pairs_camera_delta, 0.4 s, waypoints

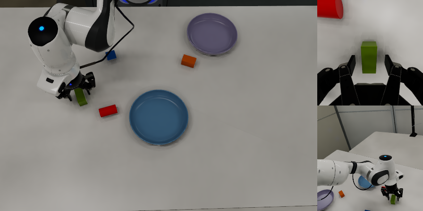R -276 -38 922, -3 40 92, -93 33 -17, 62. Camera 859, 2 -40 -91

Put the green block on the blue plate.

position x=+1 y=+2 z=+4 rotation rx=-0.5 ry=+0.4 rz=-0.2 grip=-40
